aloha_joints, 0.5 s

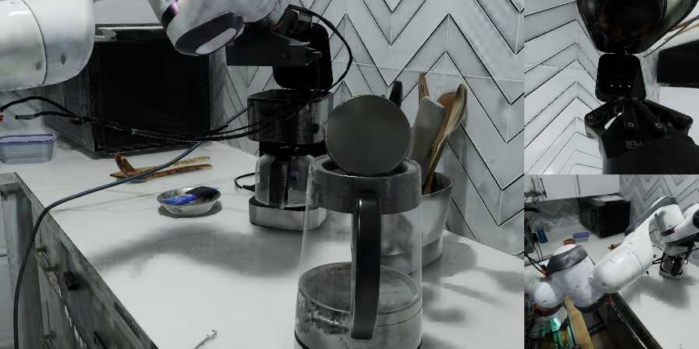R joints 103 -68 -82 -88 -17 144 -55, 781 -115 372, 71 65 -28, -68 74 -1, 0. Camera 175 -1151 404, 45 86 -25, 88 -47 0
[1.799, -1.190, -1.433, -1.529, -0.295, 2.513, -0.965, 0.00]

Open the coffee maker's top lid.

[2.005, -1.161, -1.494, -1.340, -0.298, 2.556, -0.923, 0.00]
